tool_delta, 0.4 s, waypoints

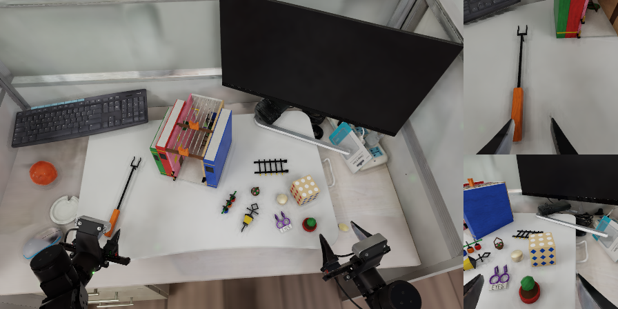R 255 742 208, -38 10 92, 92 11 37, 87. L -306 789 223, 19 53 82, 97 1 -23, 38. Camera 851, 0 87 49, 100 0 0

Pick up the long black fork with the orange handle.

R500500500 L503473506501512497501
